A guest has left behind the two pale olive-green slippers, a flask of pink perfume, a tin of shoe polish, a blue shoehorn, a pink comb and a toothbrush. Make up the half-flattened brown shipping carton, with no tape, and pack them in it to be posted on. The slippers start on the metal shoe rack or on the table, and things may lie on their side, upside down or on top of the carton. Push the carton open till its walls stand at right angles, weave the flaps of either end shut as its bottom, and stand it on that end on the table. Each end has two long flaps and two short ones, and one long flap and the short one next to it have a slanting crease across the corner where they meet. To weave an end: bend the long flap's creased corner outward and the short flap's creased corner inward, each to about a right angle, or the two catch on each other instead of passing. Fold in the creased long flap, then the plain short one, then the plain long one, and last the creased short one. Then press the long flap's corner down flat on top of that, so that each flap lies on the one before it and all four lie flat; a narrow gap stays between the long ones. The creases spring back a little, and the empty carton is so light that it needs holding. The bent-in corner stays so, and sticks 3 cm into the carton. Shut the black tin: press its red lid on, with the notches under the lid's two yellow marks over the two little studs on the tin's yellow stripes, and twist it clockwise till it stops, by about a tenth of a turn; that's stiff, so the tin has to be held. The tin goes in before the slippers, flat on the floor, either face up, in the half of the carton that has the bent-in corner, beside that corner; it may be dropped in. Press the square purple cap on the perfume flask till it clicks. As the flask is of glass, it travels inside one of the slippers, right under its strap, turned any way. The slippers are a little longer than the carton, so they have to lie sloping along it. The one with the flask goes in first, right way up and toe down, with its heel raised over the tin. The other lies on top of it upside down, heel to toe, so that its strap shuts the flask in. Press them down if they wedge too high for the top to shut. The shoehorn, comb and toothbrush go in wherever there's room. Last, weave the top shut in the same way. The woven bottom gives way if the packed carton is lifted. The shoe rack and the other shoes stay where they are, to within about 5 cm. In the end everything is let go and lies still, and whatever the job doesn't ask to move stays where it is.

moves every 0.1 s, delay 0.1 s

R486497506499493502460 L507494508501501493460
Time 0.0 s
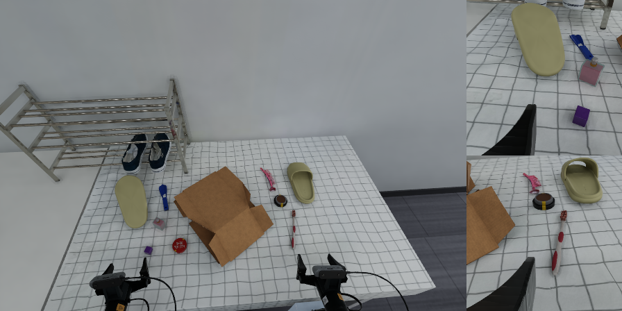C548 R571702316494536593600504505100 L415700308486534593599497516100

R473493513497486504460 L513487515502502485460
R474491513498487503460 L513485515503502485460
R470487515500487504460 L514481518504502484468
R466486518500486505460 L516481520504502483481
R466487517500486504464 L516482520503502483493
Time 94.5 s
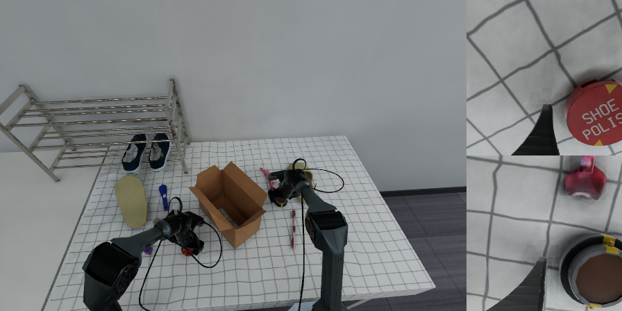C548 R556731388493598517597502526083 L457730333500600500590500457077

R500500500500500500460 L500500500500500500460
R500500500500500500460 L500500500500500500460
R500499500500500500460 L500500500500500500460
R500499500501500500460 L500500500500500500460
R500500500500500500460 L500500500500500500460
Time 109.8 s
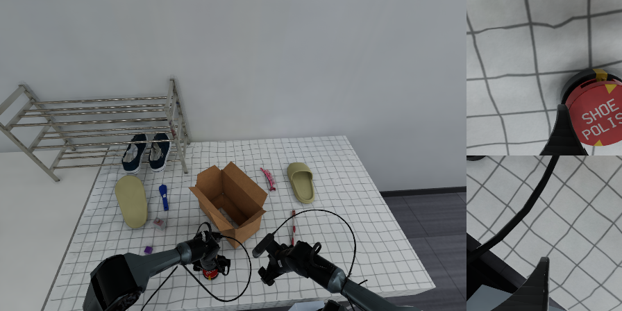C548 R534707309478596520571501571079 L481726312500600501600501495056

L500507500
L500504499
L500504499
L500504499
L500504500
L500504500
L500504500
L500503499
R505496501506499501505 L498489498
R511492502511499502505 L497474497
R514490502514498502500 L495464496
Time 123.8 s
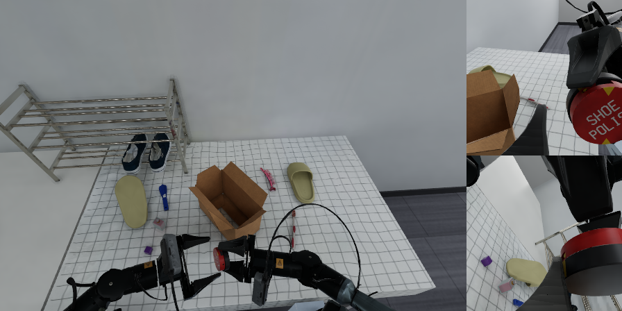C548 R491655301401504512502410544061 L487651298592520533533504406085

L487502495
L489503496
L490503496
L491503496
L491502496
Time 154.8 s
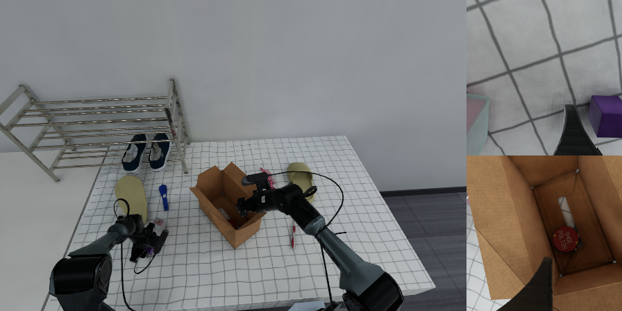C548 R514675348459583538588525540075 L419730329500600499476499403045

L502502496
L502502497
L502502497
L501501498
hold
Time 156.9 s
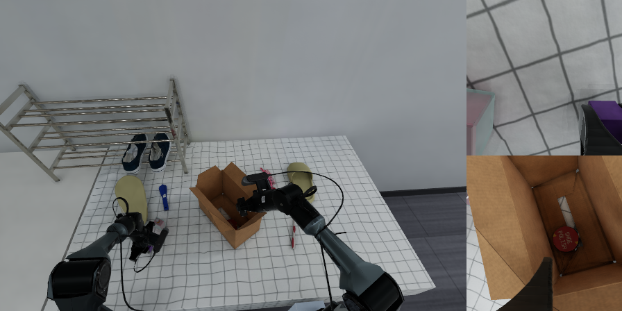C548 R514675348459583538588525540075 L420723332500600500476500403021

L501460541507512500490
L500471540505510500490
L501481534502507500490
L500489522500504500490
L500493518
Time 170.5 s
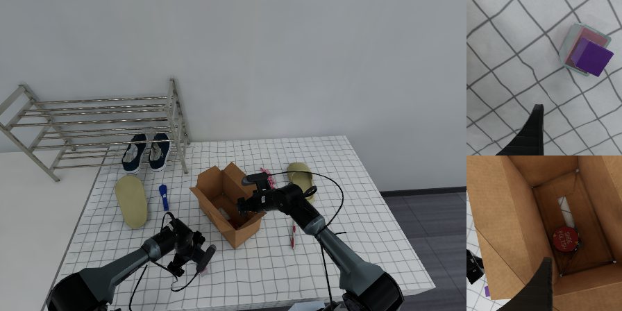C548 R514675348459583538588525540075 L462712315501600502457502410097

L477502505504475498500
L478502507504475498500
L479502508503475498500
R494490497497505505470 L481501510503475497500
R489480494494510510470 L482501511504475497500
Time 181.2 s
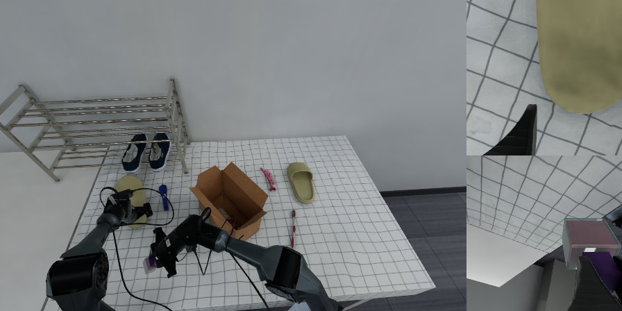C548 R437685308434575491542527413022 L401715355483593533590500544099

R511427538511506516490
R517428536512506514490
R520430533513505513490
R525431529514505512490
R527432528514505511490
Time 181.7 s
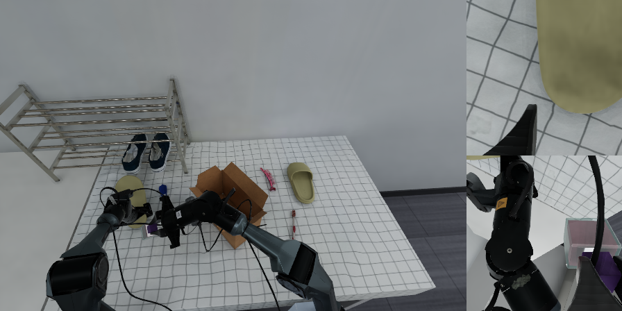C548 R442659323421562506528544415022 L401715355483593533590500544099

R530432526515506511490
R532432524515506511490
R535432522515507510490
R537432520516507510490
R540433516516507510490
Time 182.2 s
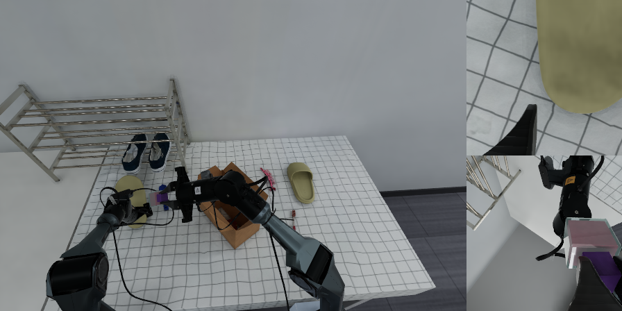C548 R453635334415548522514561422022 L401715355483593533590500544099

R542433514517507509490
R544433511517507509490
R546434508517508509490
R547436504517508508490
R548436502517508508490
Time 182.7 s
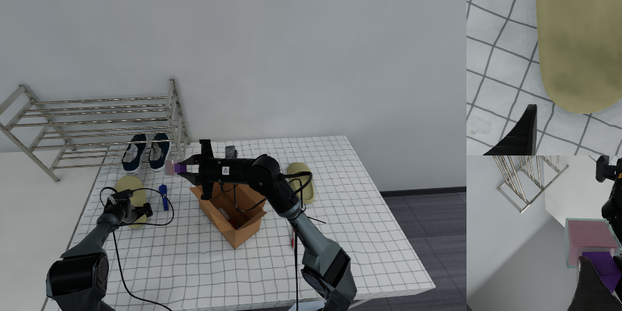C548 R469611341413532538499575434022 L401715355483593533590500544099

R551438500518509507490
R553440498519510507490
R553446503520512505490
R553450507521514504490
R542465512517513501490
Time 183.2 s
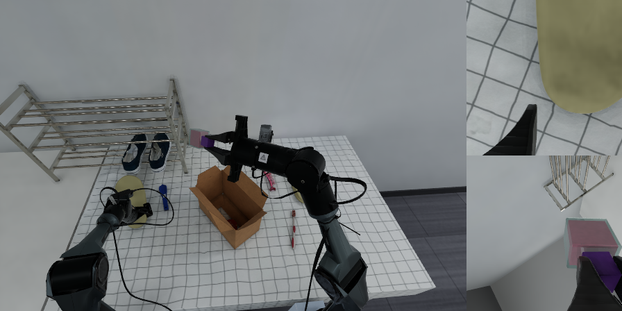C548 R489590344418516554485587452022 L401715355483593533590500544099

R530476513514510500490
R520483512511508500490
R515487510509506500490
R512488508508506501490
R511489507507505501490
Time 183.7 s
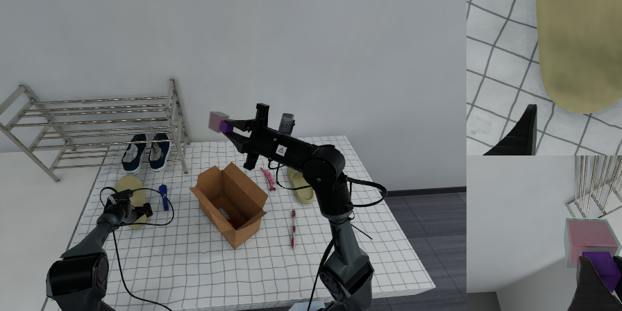C548 R496587349423511563483591463022 L401715355483593533590500544099

R511489507507505501490
R511489507507505500490
R511490507507505500490
R509490505506504501490
R506490503505502501490
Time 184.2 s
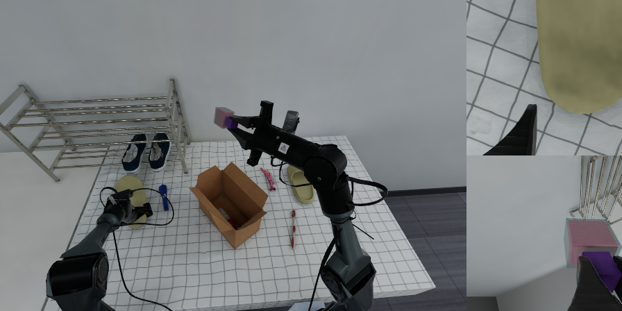C548 R499586352426510567482593467022 L401715355483593533590500544099

R505490500505502501490
R504490499505501501490
R503492499504501501490
R503491499504501502490
R503492499503501502490
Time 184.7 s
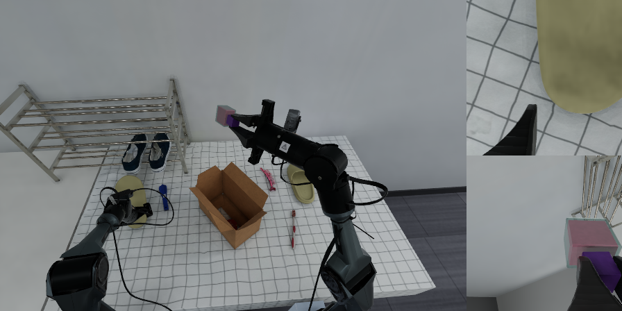C548 R499585353427508568482593469022 L401715355483593533590500544099

R502494499
R501497500
R501499500
hold
R507504513503504497490
R513509526505508494490
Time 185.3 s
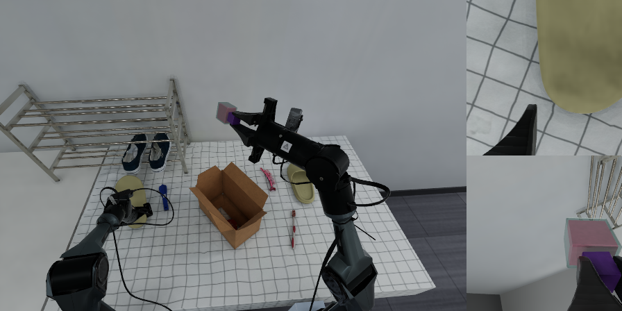C548 R500584353428506569481594472022 L401715355483593533590500544099

R517513536506511492490
R518517539506511491490
R517520540505511491490
R516523541504510490490
R511518530503507493490
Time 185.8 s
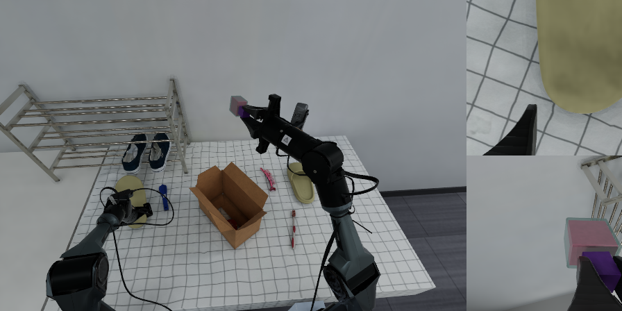C548 R508589368439506579488598483022 L401715355483593533590500544099

R511520529502507492490
R512523531502507491490
R515526535503509490490
R511522528502507492490
R512523528502506492490
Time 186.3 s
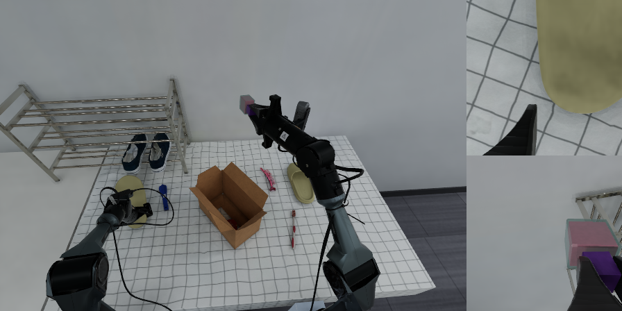C548 R513597379449509585498599488022 L401715356483593533590500544099

R514525529502506490490
R518527533503508489490
R513522526502506491490
R514524525501506491490
R517526525501506489490
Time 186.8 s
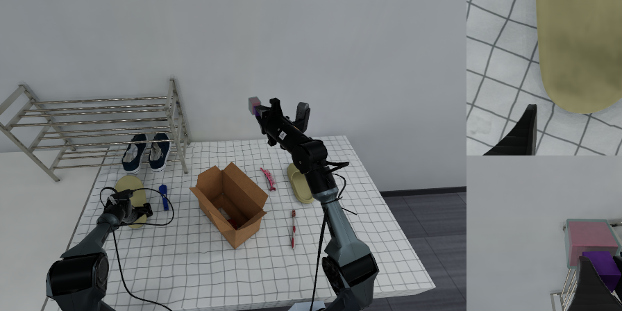C548 R519606390457511590509599492022 L401715356483593533590500544099

R521529529502507488490
R516524523501505490490
R516525522501505490490
R518527522501505489490
R522530524502506487490
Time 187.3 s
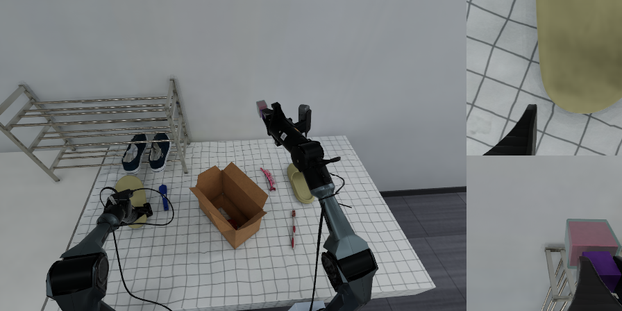C548 R527615398466514593522597494022 L401715356483593533590500544099

R517524520501505490490
R518526519501504489490
R520528519501504488490
R524531520502505486490
R517525516501504489490
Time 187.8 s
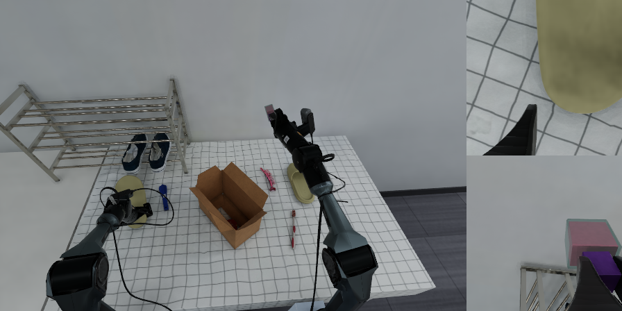C548 R536626406475516595537593495022 L401715356483593533590500544099

R518527515500503488490
R520529515500503487490
R525533516501504485490
R519526513500503490490
R519528512500503489490
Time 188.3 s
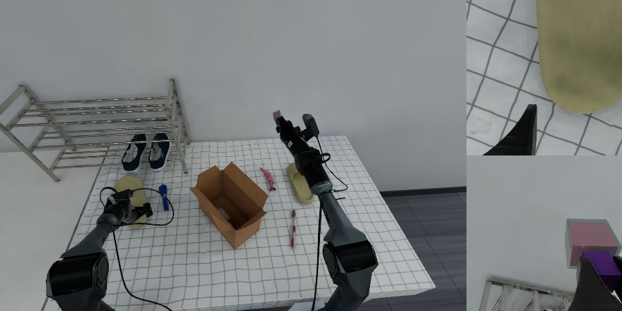C548 R545638412482518597552585494022 L401715356483593533590500544099

R520529511500502487490
R524534512500503485490
R518527509499502488490
R518528508499502489490
R520530507499501488490
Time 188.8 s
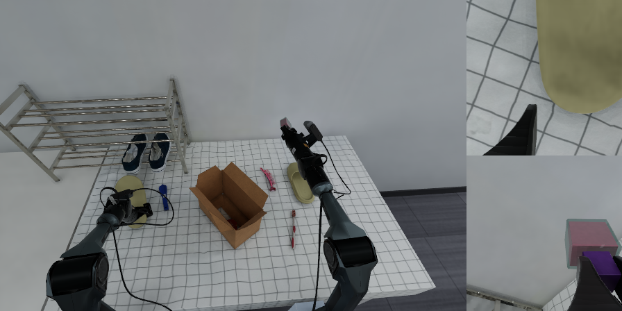C548 R553648415488520597565575492022 L401715356483593533590500544099

R524535507499501485490
R518528506499501488490
R518530504498500488490
R519532502498500487490
R522536502498500485490
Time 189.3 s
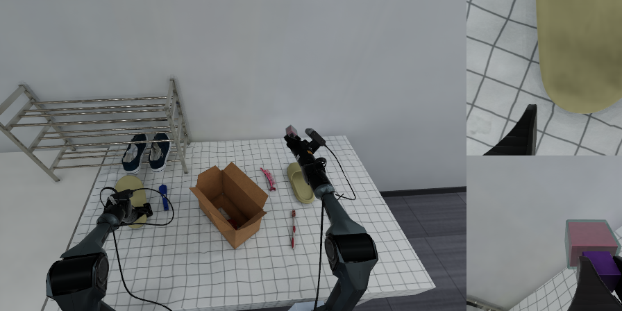C548 R562660417492522597577563492022 L401715356483593533590500544099

R517529502498500489490
R516530500498499489490
R518533498498499489490
R521537497498499487490
R516530498498499489490
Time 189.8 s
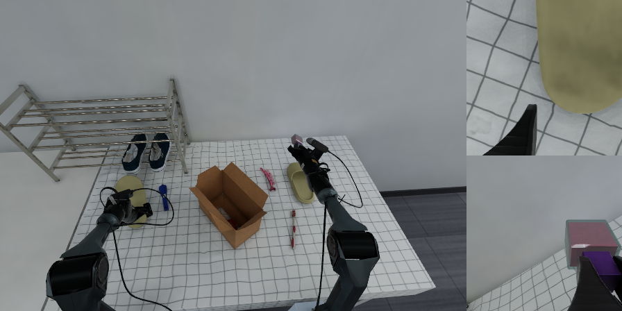C548 R571673416495525597587548492022 L401715356483593533590500544099

R515531496497498489490
R515533493497498489490
R518538491497497487490
R514532493497498490490
R512532491497497490490
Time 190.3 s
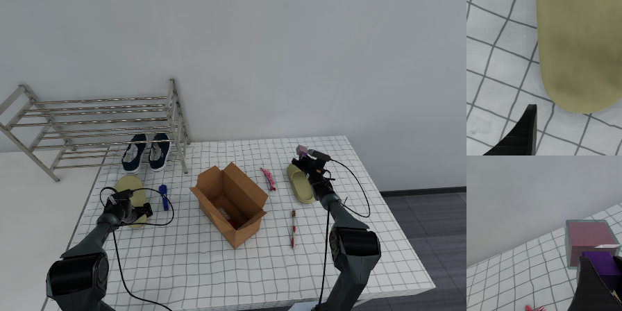C548 R578686413497529596594533493022 L401715356483593533590500544099

R512534488497496489490
R514538485497495487490
R511531489497496491490
R509532487496496491490
R508533483497495491490
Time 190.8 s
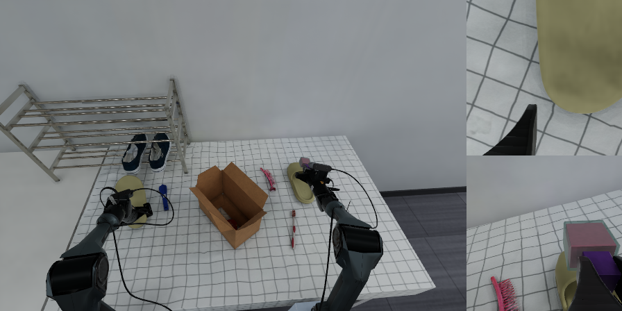C548 R583697408496532595598519498022 L401715356483593533590500544099

R509536480497494490490
R507531484497496492490
R505526485497496494490
R502522486497496495490
R502520486498496496490
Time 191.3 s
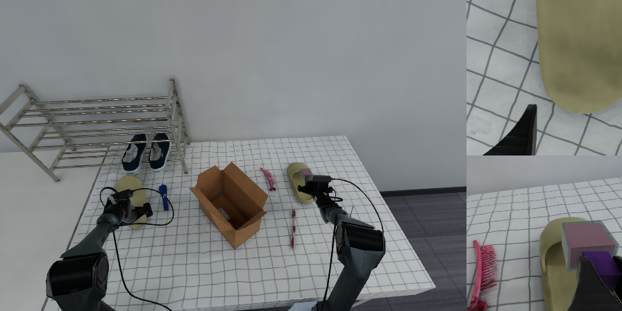C548 R586708400493535593600507505022 L401715356483593533590500544099

R501519487498497497490
R501517490498498497490
R501514492498498498490
R501513493498498498490
R501512493
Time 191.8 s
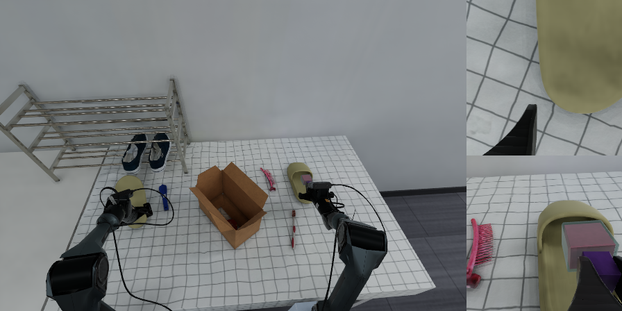C548 R587712396491536593600502509022 L401715356483593533590500544099

R501513493498499499490
R501513493
R500511495
R500509496
R500507498
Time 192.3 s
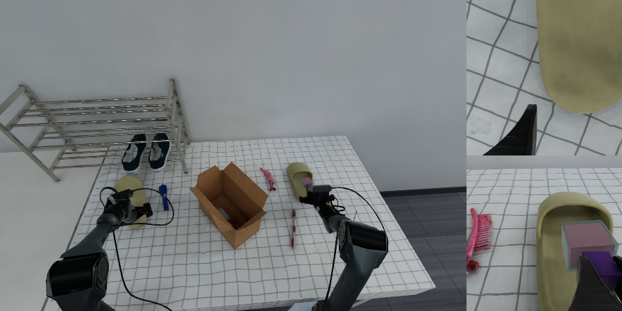C548 R587714394490537592599501510022 L401715356483593533590500544099

R500506499
R500506499
R500506499
R500505499
R500503499
hold
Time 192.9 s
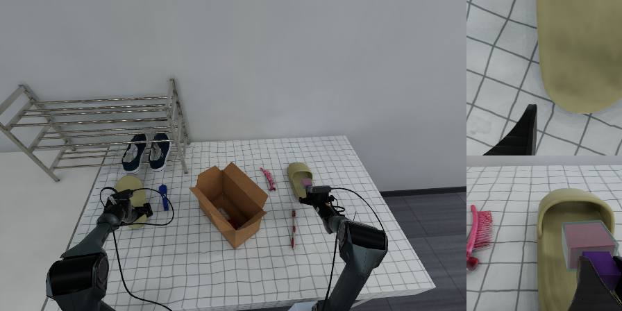C548 R587716394490538592599501510022 L401715356483593533590500544099

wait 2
R500503507
R500505512
R500504516500501499490
R500500514
R500498513
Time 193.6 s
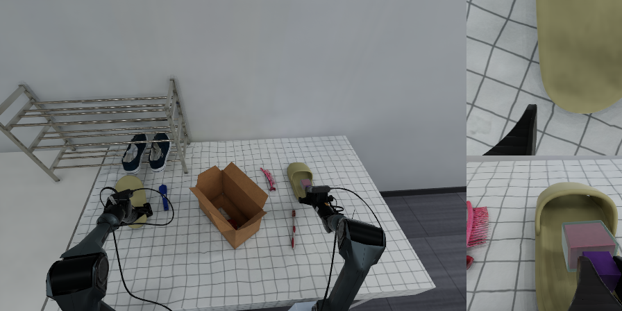C548 R588718397491539592600502509022 L401715356483593533590500544099

R499498513
R499498513500501499490
R499499513
R499499513
R500499513501501499490
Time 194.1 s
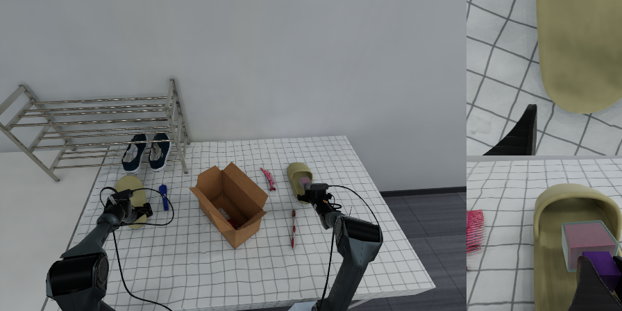C548 R587720400491539592600502509022 L401715356483593533590500544099

R499497510
R499496507
R499495506
R499495505
R499495505
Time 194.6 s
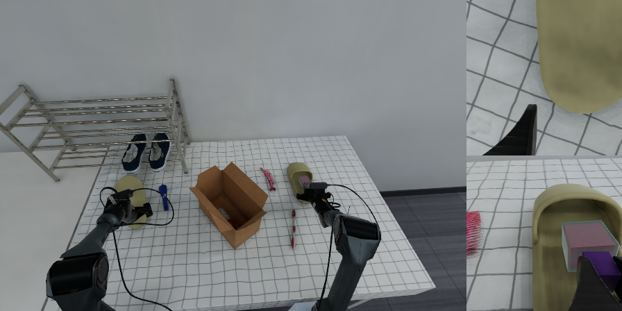C548 R587720402492539592600501508022 L401715356483593533590500544099

R499496504
R500498502
hold
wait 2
R500501510
R499503520
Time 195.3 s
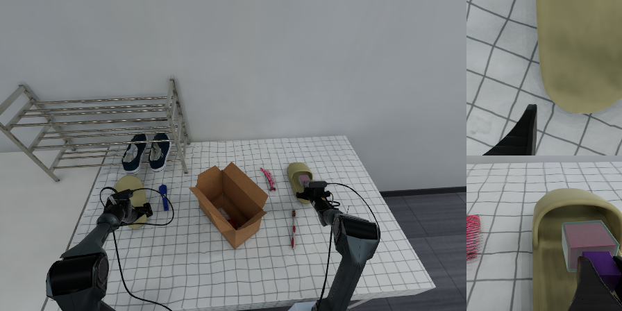C548 R587719403493539592600500508022 L401715356483593533590500544099

R498504527
R498505527
R498504518
R499503515
R500503514
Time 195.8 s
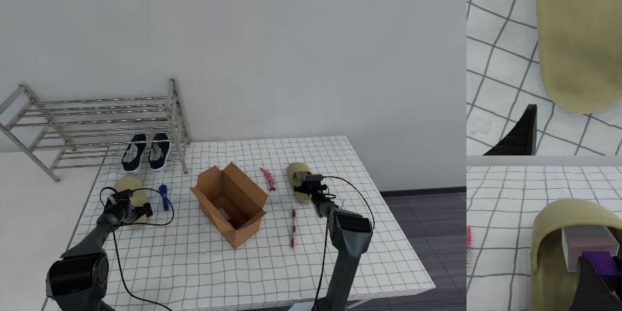C548 R586721413493539592600499508022 L401715356483593533590500544099

R500502511
R499501510
R499500510
R499500511
R499499507
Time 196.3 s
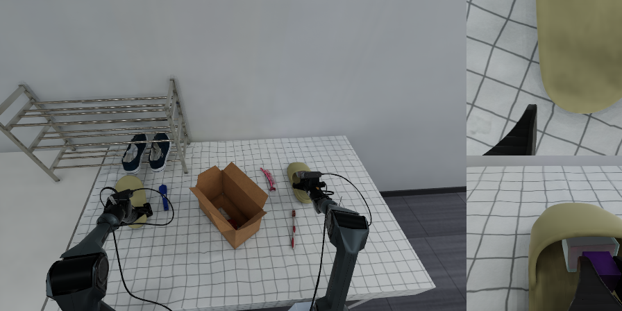C548 R587722417493539592600500507022 L401715356483593533590500544099

R499498507
R498498508
R498498509
R498498509
R498498506
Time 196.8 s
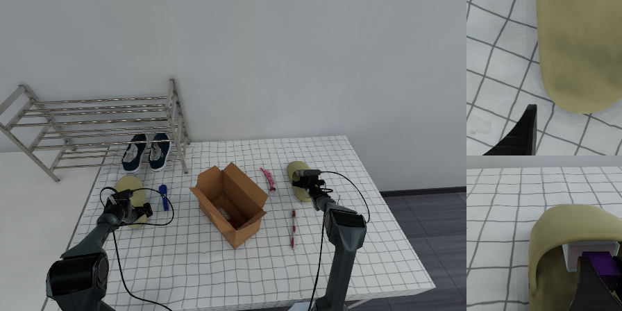C548 R587722420494539592600500507022 L401715356483593533590500544099

R498498503
R498498502500499501514
R498498501500499500514
R498498501500499500511
hold
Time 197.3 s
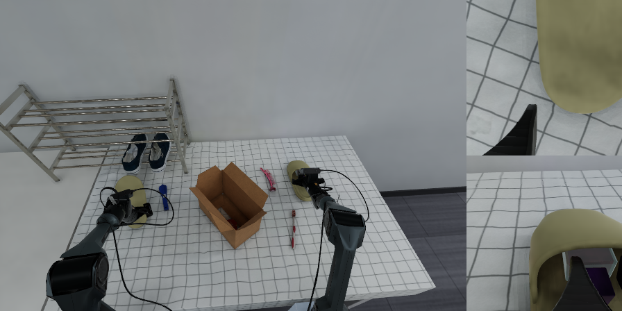C548 R586722422493538592600501507034 L401715356483593533590500544099

R499502499
hold
hold
hold
hold
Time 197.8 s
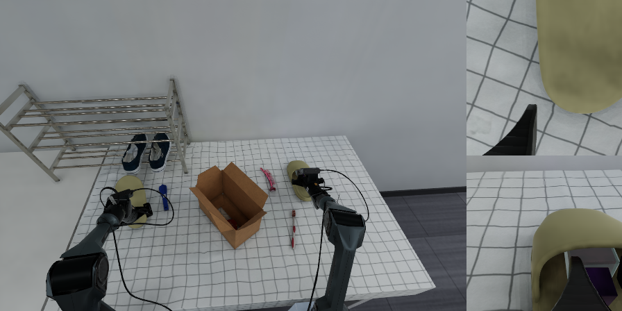C548 R586722422493539592600501508034 L401715356483593533590500544099

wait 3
R501499484
R501497469
R501497468
R502496467498500500500
R505496467497501500500
R504497467497501500500
